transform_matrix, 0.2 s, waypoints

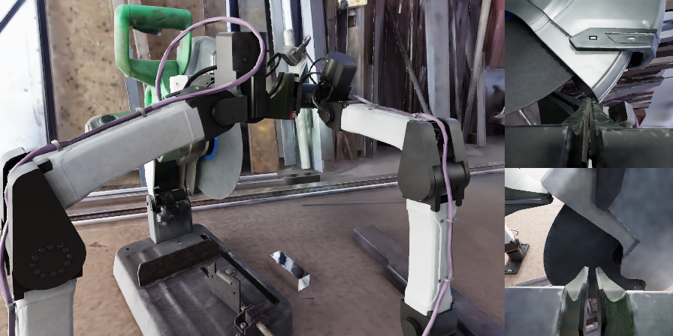R 378 -92 442, -1 100 5, 100 1 -1, 7. L 330 -44 500, 100 2 1, -1 1 100, 0. Camera -321 118 577, 90 -26 -35, -27 -96 1
right matrix: 0.010 1.000 -0.010 0.378 -0.054 0.010 0.998 -0.092 0.999 -0.009 0.054 0.442; gripper: 0.007
left matrix: -0.021 -0.006 1.000 0.330 1.000 0.007 0.021 -0.044 -0.007 1.000 0.005 0.500; gripper: 0.000

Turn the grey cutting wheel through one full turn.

right matrix: 0.011 1.000 -0.010 0.378 -0.054 0.011 0.998 -0.092 0.998 -0.010 0.054 0.442; gripper: 0.006
left matrix: -0.008 0.006 1.000 0.350 1.000 0.004 0.008 -0.036 -0.004 1.000 -0.006 0.511
